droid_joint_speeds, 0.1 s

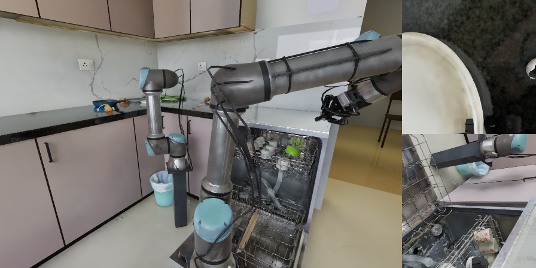R joints 69 -84 72 -46 -48 -43, 487 -237 941, -14 76 -63, -11 62 77, 0. L joints 184 -87 90 -118 -94 278, -158 995 861, 4 42 -91, -8 -90 -42, 11. Camera -158 -838 1115, 24 92 -30, 97 -26 0

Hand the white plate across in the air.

[0.00, 0.00, 0.00, 0.00, 0.00, 0.00, 1.00, 0.00, 0.00, -0.26, 0.26, 0.00, 0.00, 1.00]
